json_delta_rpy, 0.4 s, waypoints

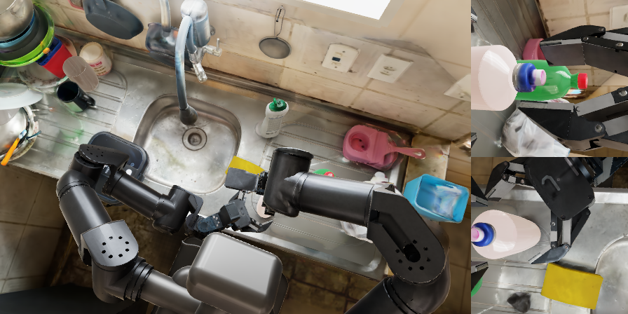R 297 -29 215, -1 -1 -100, 99 14 -1, 53. L 291 -21 137, 68 -69 -25, -71 -70 0, 97. Camera 124 5 1201, 24 10 -96, 38 -93 -1

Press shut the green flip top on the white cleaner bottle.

{"right": {"position": {"x": 6.3, "y": 3.0, "z": 35.1}, "rotation": {"roll": 0.7, "pitch": -0.6, "yaw": -0.9}}, "left": {"position": {"x": -23.3, "y": 24.6, "z": 7.3}, "rotation": {"roll": 0.0, "pitch": 0.3, "yaw": 0.0}, "grip": 0.92}}
